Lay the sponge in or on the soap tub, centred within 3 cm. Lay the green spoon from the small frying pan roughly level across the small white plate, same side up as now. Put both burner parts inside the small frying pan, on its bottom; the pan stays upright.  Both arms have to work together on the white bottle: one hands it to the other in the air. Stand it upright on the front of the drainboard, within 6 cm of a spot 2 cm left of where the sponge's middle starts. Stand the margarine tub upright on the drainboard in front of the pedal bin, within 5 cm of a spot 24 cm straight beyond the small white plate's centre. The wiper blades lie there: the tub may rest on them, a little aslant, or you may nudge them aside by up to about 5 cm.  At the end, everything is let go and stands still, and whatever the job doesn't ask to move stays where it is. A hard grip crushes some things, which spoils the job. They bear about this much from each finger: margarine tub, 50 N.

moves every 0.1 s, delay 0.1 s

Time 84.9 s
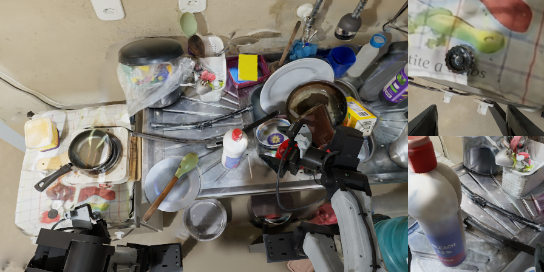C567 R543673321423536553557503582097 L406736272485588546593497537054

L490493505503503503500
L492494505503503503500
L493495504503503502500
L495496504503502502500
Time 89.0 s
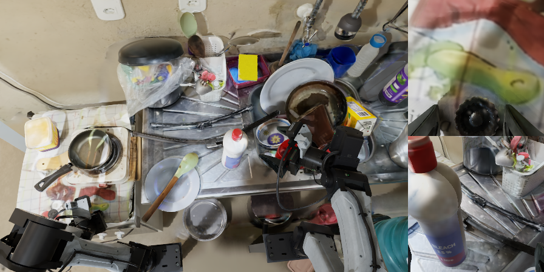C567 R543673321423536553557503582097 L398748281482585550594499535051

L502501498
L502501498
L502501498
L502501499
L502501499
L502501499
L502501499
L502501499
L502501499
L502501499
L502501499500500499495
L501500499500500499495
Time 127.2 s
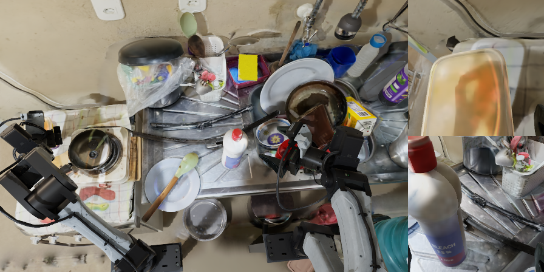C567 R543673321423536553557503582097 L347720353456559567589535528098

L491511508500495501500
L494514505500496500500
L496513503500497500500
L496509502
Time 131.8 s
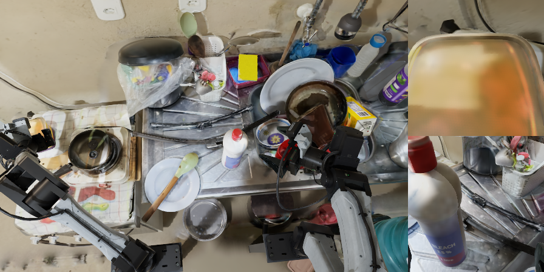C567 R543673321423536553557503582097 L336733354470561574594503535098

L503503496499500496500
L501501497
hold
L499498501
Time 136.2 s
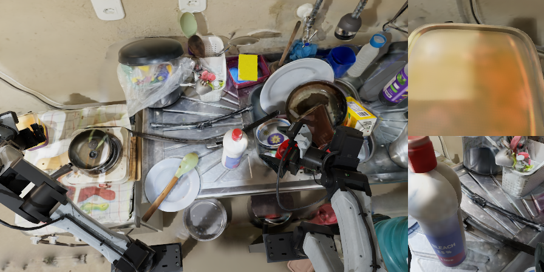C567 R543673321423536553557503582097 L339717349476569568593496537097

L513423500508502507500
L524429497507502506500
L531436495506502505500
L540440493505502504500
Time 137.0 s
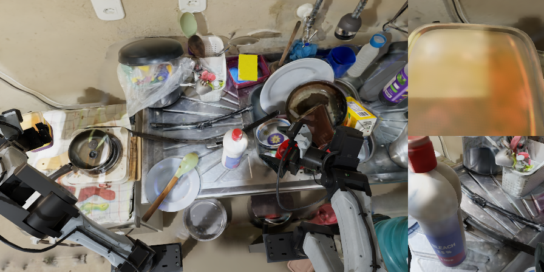C567 R543673321423536553557503582097 L353702343476570568593497536097

L527442499508500505500
L528443500509500505500
L530446497508500505500
L539451491507500504500
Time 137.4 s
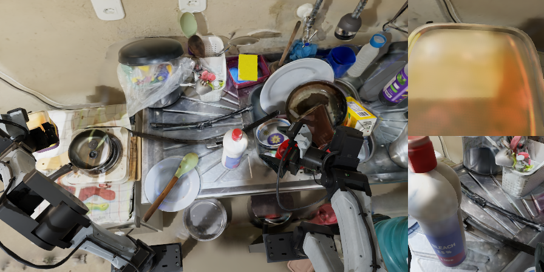C567 R543673321423536553557503582097 L364695339475569568593498536097

L531453495507500504500
L532455496508500504500
L535460494507499503500
L541465490506499503500
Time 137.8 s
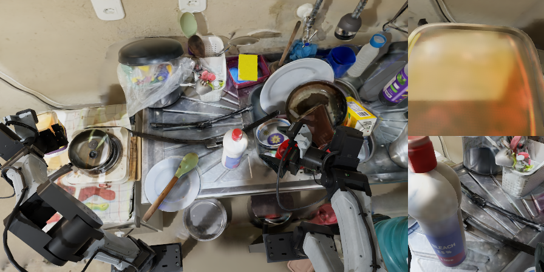C567 R543673321423536553557503582097 L373691336474569568593499536097

L543467491507499503500
L543468492507499503500
L541471491508499503500
L528471496508499504500
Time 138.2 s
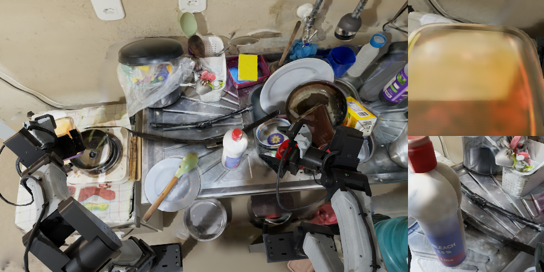C567 R543673321423536553557503582097 L389690331475570567593499536097

L528472496508498504500
L530473496508498504500
L538475493508498504500
L529474496508498503500
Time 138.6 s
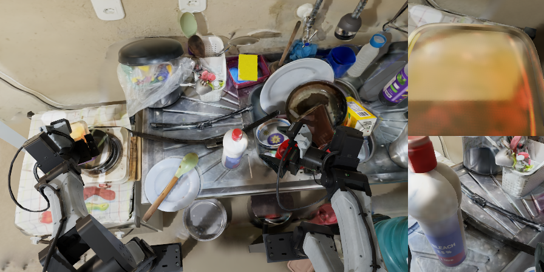C567 R543673321423536553557503582097 L400691327475571566593500536097

L527475496508497503500
L528478494508496503500
L537483490507497502500
L526481495507497502500
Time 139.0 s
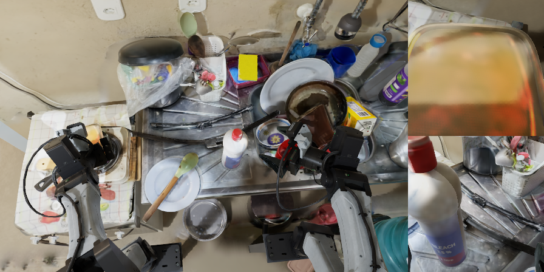C567 R543673321423536553557503582097 L412691325474570567594501535097

L525481496507496502500
L527484495506495502500
L536488491506496501500
L527486493506496500500
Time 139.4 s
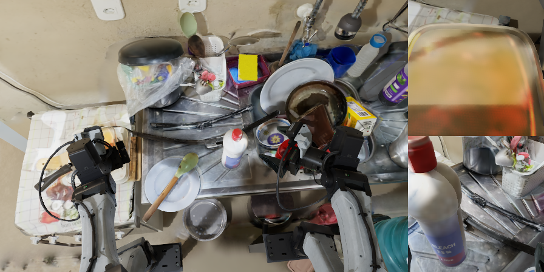C567 R543673321423536553557503582097 L423691323474569568594502534097

L525486494506494500500
L526488495506493501500
L536490495506494501500
L525489495505494500500
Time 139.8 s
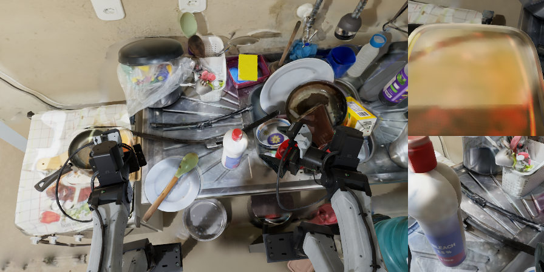C567 R543673321423536553557503582097 L433692322475568568595502532097

L520488498506491500500
L521487502506490500500
L528488504506491501500
L531490511505492500500
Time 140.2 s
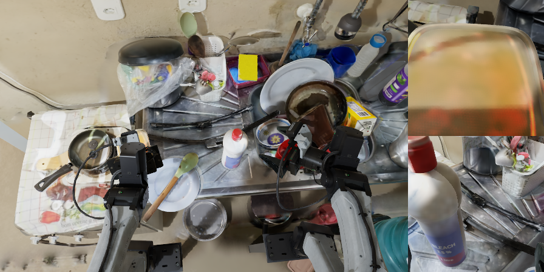C567 R543673321423536553557503582097 L447693321476568569595503530097

L527489517505490500500
L520483521507490500500
L518476531510490500500
L517475538511490500500
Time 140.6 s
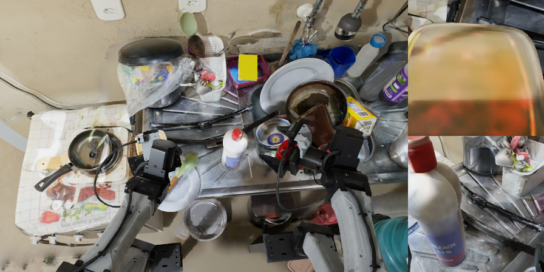C567 R543673321423536553557503582097 L459698323476571566595505529097

L516477544511491500500
L516478546511492499500
L513480545511494498500
L513485543510495498500
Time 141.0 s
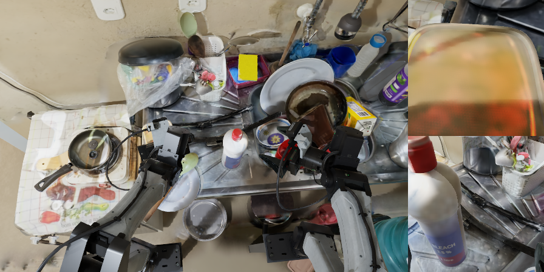C567 R543673321423536553557503582097 L463698334471570565594507534097

L513490540509497498500
L510492534507497498500
L506491524506497498500
L503493519504497499500
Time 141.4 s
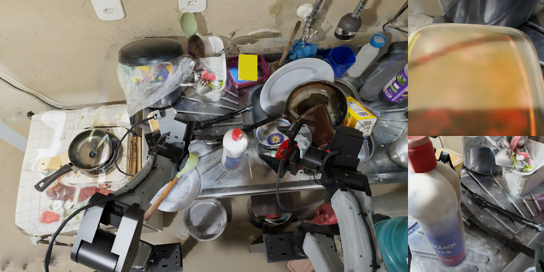C567 R543673321423536553557503582097 L467699344471567568594504535097

L501495516504497499500
L501497515503498499500
L501497512502498499500
L500499510
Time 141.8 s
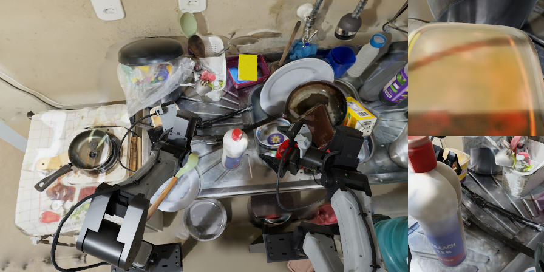C567 R543673321423536553557503582097 L468700348472565570593503535097

L499501509
L498503509
L497503507
L497504505
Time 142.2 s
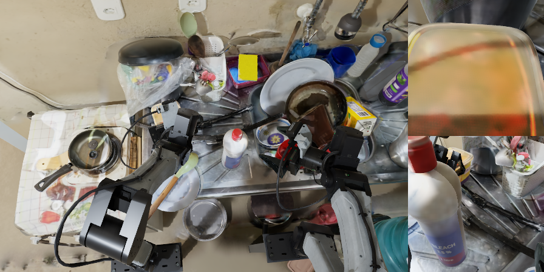C567 R543673321423536553557503582097 L469700351472564572593502535097

L497506504
L496506502
L496506501498498500500
L496506500497498499500
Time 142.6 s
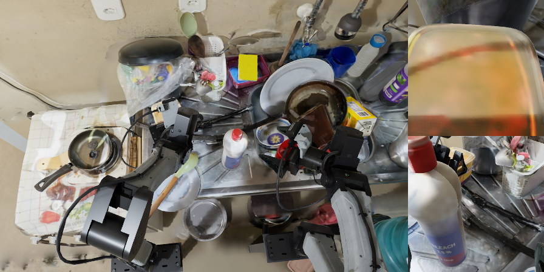C567 R543673321423536553557503582097 L469700352472563572593502535097

L496506500497498499500
L496506500497498499500
L496506500497498499500
L497506499497498500500
L497506498497499500500
L498506496497499500500
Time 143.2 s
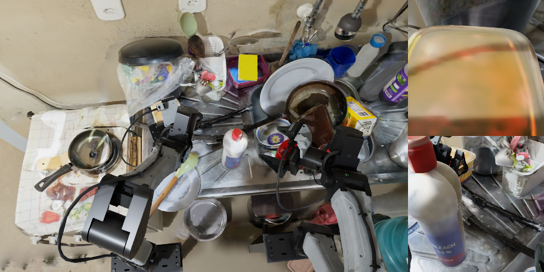C567 R543673321423536553557503582097 L469700353471563572593501536097

L498505495497499500500
L498505495497499500500
L498505495497499500500
L498505495497500500500
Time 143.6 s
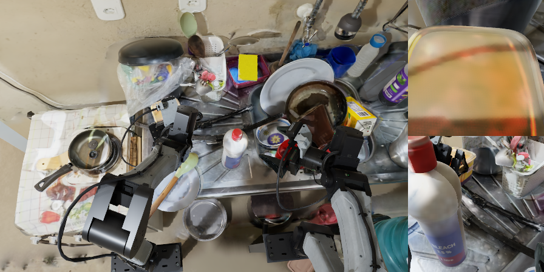C567 R543673321423536553557503582097 L468700353471563572593501537097

L499505495497500501500
L499505495497500501500
L499505495497500501500
L499505495
L499504496
L499504496
L499504496
L499504496
L499504496
L499504496
L499504496498500501514
L499504497
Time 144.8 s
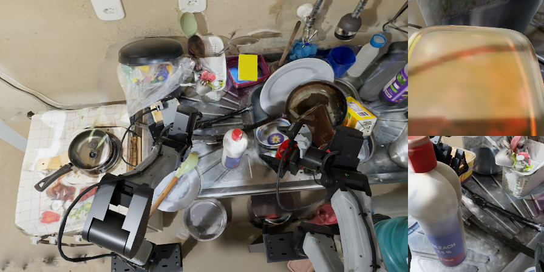C567 R543673321423536553557503582097 L468700353471563572593500537097

L499504497
L498500500
L498495503503500501500
L499493505504500501500
